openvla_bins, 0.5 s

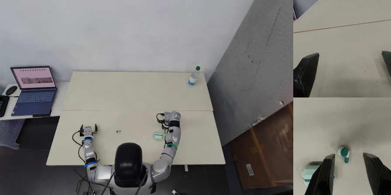R 140 224 1174, -2 52 85, 100 8 -3, 34. L -417 204 1178, -19 -70 69, 96 0 26, 82. Camera 1150, 2 -52 -85

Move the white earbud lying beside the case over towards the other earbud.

127 128 128 128 127 128 102 128 128 128 128 128 128 255
